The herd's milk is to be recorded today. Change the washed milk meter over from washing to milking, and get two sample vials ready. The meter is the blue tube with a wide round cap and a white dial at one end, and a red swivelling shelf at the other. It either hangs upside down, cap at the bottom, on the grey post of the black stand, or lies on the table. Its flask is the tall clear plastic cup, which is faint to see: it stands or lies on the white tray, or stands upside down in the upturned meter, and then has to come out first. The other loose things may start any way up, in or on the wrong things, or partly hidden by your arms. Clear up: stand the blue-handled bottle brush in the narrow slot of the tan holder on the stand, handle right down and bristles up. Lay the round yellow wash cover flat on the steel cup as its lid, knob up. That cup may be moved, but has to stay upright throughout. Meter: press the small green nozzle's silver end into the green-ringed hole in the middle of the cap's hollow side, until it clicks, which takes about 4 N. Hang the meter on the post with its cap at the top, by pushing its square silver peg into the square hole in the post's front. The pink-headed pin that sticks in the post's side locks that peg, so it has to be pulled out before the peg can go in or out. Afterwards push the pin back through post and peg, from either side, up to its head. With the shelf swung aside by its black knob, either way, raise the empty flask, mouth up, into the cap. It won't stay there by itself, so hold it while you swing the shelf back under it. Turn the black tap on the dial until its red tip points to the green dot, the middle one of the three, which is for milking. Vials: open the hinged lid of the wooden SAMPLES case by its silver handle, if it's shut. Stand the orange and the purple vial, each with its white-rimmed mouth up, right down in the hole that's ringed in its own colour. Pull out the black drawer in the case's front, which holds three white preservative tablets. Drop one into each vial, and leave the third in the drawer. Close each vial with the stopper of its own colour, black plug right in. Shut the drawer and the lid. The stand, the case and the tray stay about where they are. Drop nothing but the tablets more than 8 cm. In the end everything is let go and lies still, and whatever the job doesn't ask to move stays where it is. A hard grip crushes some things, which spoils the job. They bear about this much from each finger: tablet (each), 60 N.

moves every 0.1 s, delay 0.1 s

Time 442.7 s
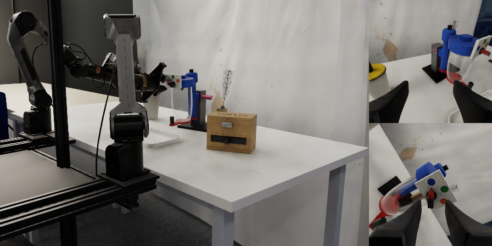C512 R485536608562509578546415473035 L450538638591527531532500405070

R505503509 L495517499497499505500
R505503509 L495517499498499505500
R504502508 L495516500498499505500
R504502508 L495516499498499505500
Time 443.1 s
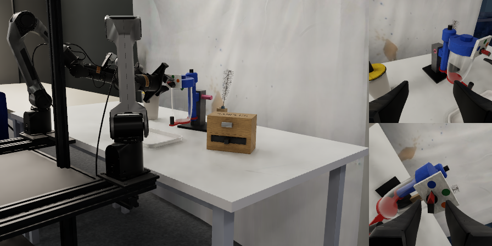C512 R487537610562509578546415473035 L450538639591527531532500405070

R505503509 L495517499497499505500
R504503508 L495517499498500505500
R503503505 L495516499498500505500
R501502503 L495516499498500505500
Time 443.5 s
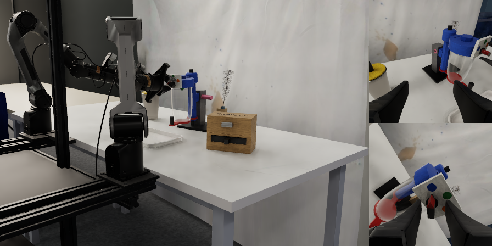C512 R488537612562509578546415474035 L450538639591527531532500405070

R500502502499498499465 L495516498497500505500
R500502502499498499465 L495516499497499505500
R500502502499499499480 L495516499498499505500
R501502501499499500491 L495516499498499505500
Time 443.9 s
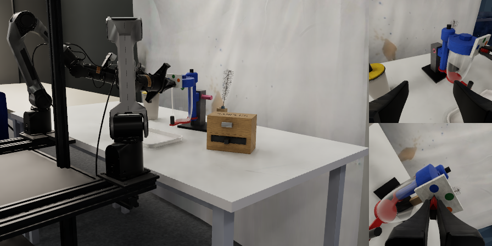C512 R488537612562509578546415474010 L450538638591528530532500405070

R501502501499499500491 L495516500498499505500
R501502501499499500491 L495516500498499505500
R501502501 L495516500498499505500
R501502501 L495516500498499505500
R500502501 L495516500498499505500
R500502501 L495516500498499505500
R500502501 L496514500498499505500
R500502501 L497512500498499504500
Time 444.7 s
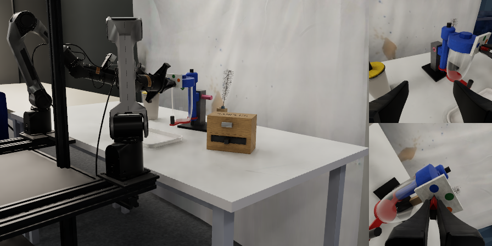C512 R488537612562509578545415474010 L449539638591529530532500405070

R500502501 L498509501499499503500
R501502501 L498507501
R500502501 L499506501
R500502501 L499506501
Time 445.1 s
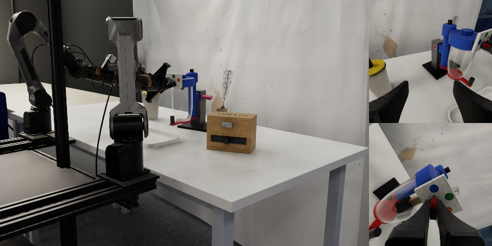C512 R489537612562509578545415474010 L449540638590530531532501405070

R500502501 L499506500
R500503501 L499506500
R500503501 L499506500
R500503501 L499506500
R500503501 L499506500
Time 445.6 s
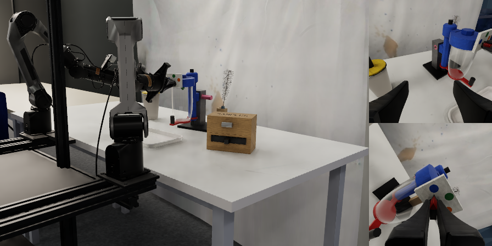C512 R489537612562509578545415474010 L449540638590530531533500406070

R500503501 L499506500
R500503501 L499506500
R499503501 L499506500
R500503500501500503491 L499506500
R500503500502500505491 L499505500
R500503500505500510491 L500504500
R500503500507500514491 L500502500
R500503500509499516491
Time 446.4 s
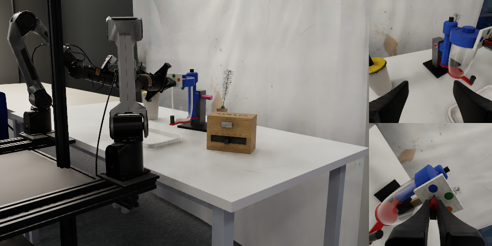C512 R489536612561509578550418471010 L448541638590531531533500406070

R500503500509499517491
R500504499510499517491
R500504499510499517491
R500504499510499517491
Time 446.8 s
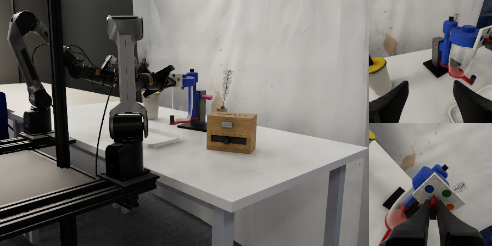C512 R489536612559511580564433462010 L448541638589532531533500406070

R500504500510499517491
R500504500510499517491
R500504500510499517491
R500504500510499517491
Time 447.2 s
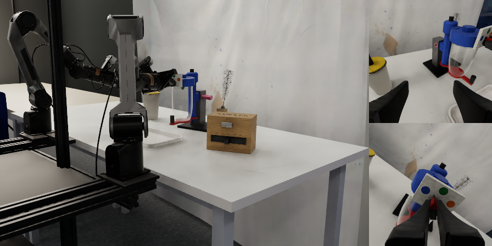C512 R489536612557511581574451454010 L448542638589532532533500406070

R500504499510499517491
R500504499510499517491
R500504499510499517491
R500504499510499517491
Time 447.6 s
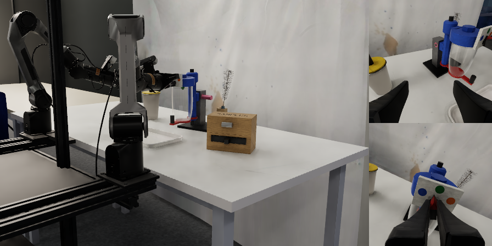C512 R489536612555510583582472450010 L448542639589532531533500406070

R500505500510499517491
R500505500509499516491
R500505499509499516491
R500505499506499511491
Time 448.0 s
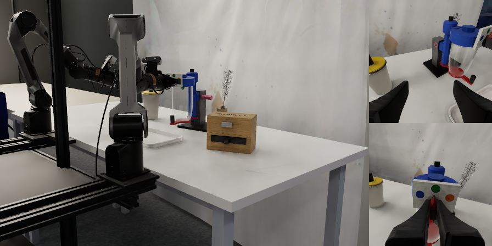C512 R489536612553509585585494448010 L448542639589532531533500406070

R499505500503500506491
R499505500
R499505500
R499504500
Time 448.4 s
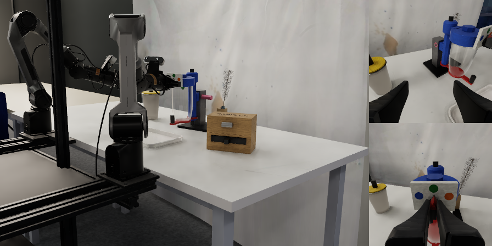C512 R489536612552509585585503448010 L448542639589532531533500406070

R499505500
R499505500
R499505500
R499505500
R499505500
R499505500
R499505500
R499505500
R499505500499500500525
R499505500499500500525
R499503500499500500517
R499498499
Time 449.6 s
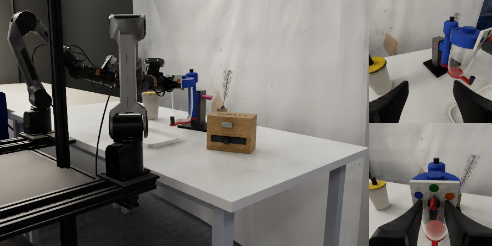C512 R489538613551511585586503448033 L448542639589532531533500406070

R500496498
R500495498
R500495498
R497495494
R494495490
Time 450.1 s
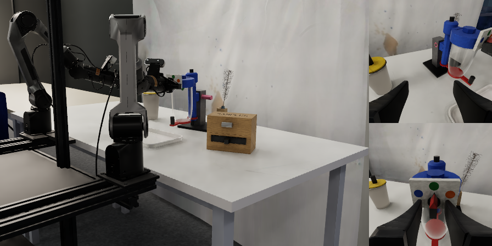C512 R489539613551513585586503449034 L448542639589532531533500406070

R490494483
R487491477
R490491475503500499500
R496491475503499499500
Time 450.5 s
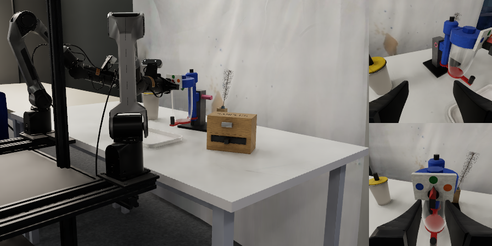C512 R486539608550513586586502449034 L448542639589532531533500406070

R506495476502495498500
R514497478502491497500
R518504477500489498500
R516511475497487500500
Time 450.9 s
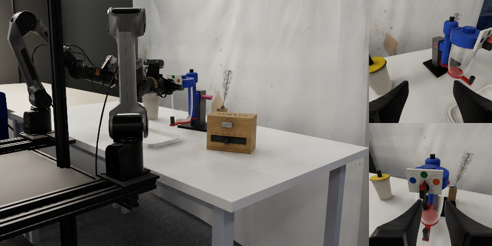C512 R489539600545512588589500455034 L448542639589532531533500406070

R510517471494487502500
R505519471493488502500
R501516476494491502500
R499512481495493502500
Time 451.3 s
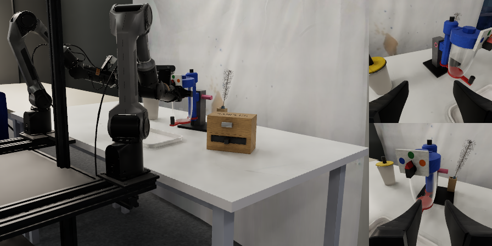C512 R494547589531522592595499468034 L448542638589532531533500406070

R498509484496495502500
R498507485497496502500
R497506487498497502500
R497504490499498502500
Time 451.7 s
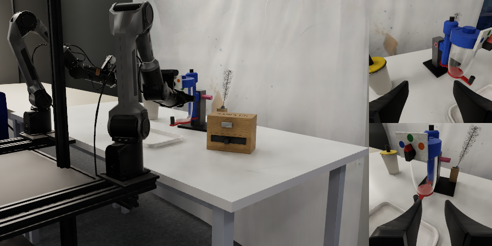C512 R494551585527528592596499472034 L448542638589532531533500406070

R498502492500498501500
R499501493500498501500
R498500493
R498500493500499501500
